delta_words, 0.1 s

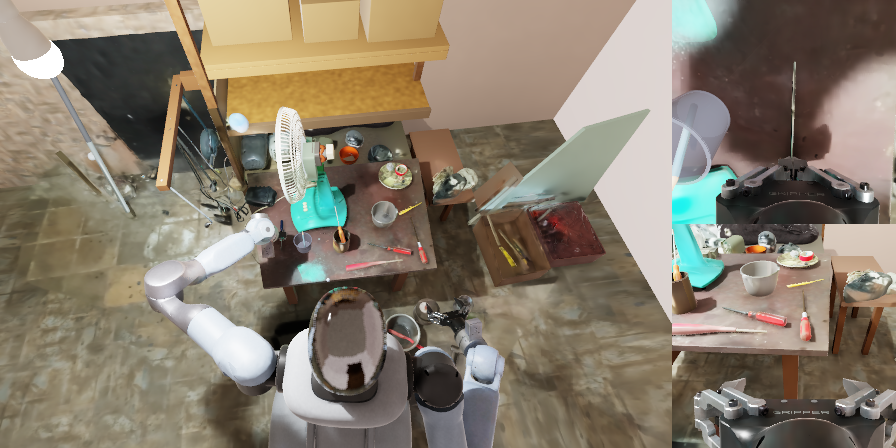R 361 1238 388, -18 58 79, 98 3 20, 103. L -242 1343 693, 8 92 39, -99 11 -4, 3. Camera 1353, -1 87 49, 100 1 0

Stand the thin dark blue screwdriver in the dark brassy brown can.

L up 20 near 4 tipnear 1 ccw 1 tipright 1 close 3
